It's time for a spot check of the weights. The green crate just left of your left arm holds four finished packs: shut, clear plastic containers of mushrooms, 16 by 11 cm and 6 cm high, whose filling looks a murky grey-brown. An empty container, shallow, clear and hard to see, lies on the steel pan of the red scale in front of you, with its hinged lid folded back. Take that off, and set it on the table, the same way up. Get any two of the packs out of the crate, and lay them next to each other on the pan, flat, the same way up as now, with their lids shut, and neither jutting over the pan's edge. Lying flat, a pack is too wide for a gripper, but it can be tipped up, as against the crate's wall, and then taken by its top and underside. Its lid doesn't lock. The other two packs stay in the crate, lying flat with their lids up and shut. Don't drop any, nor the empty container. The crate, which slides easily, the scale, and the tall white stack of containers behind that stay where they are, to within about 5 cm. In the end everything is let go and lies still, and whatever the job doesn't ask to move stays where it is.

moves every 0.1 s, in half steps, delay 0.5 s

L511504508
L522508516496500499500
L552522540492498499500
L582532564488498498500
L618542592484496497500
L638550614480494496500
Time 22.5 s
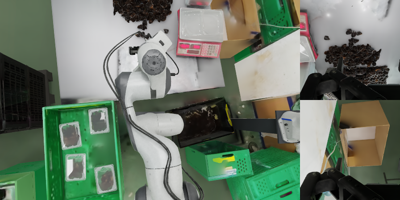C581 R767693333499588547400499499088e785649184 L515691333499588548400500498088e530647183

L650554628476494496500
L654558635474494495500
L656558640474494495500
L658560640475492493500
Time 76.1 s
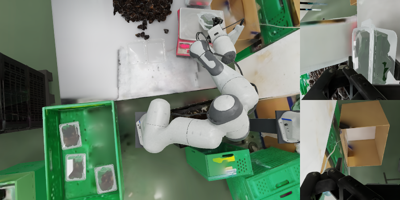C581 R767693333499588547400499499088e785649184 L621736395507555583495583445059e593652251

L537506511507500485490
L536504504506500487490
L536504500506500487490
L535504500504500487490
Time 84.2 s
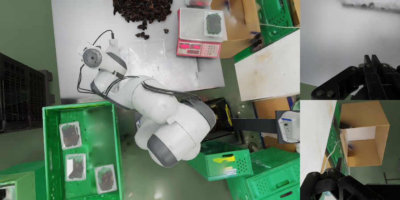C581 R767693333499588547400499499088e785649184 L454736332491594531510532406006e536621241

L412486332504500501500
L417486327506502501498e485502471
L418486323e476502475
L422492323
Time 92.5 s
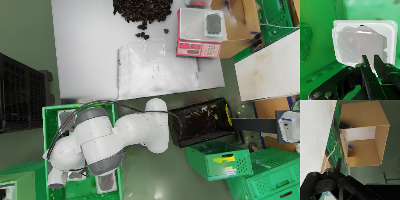C581 R767693333499588547400499499088e785649184 L398781231484574565503566425016e474643234

L498498534510498490508
L493500525508496491500
L491504515506494491500
L490504508503494492500
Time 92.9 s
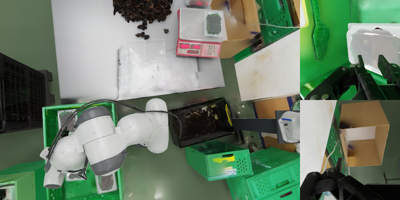C581 R767693333499588547400499499088e785649184 L399775236488571570504571429033e476641235

L491506504501494492500
L491506504501494492500
L491506504501494492500
L491506504501496494500
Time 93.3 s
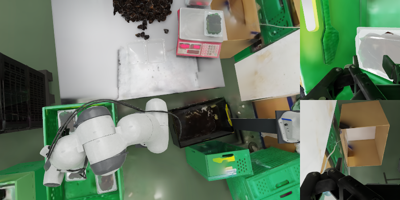C581 R767693333499588547400499499088e785649184 L400774240490567573503574433044e476641235

L493508503
L496510501
L498510498
L499508496
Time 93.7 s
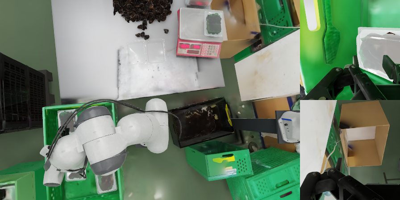C581 R767693333499588547400499499088e785649184 L400774241490567573505574433044e476641235

L499504496
hold
hold
hold
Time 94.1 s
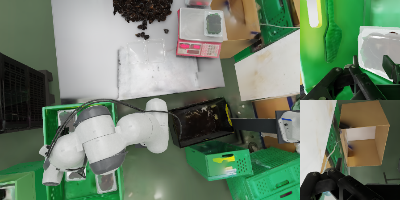C581 R767693333499588547400499499088e785649184 L399774241490567574507574433044e476642235

hold
hold
hold
hold
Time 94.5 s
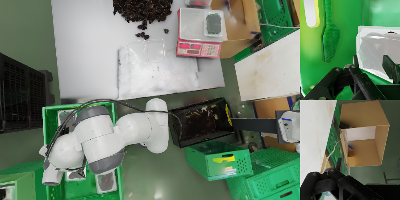C581 R767693333499588547400499499088e785649184 L399775241491567574508574433044e475642235

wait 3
L502504488497498504474
L502510476493498507474
L503522452484496511460
L502534433477496516468
L504542423472494517477
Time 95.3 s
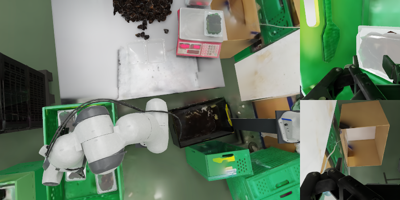C581 R767693333499588547400499499088e785649184 L399775241491567574508574433044e475642235

L504544419472494519487
L505550430474496518500
L505554438475496516500
L505564458480498511500
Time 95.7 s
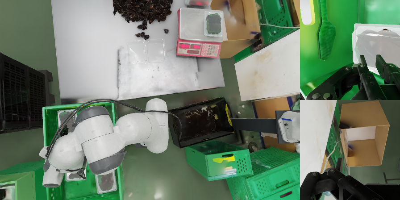C581 R767693333499588547400499499088e785649184 L398776237488569571507572431018e475642235

L505572472484500507500
L505578485487500504500
L501584492487500502500
L496578497490502500500
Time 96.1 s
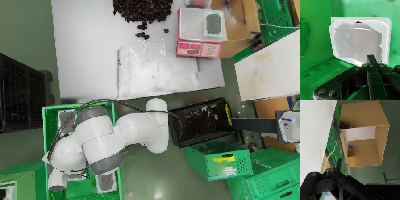C581 R767693333499588547400499499088e785649184 L398781226480576562504564423000e475643235

L492572501490502500500
L487552506491502503500
L484534511493502503500
L485520518493502503500
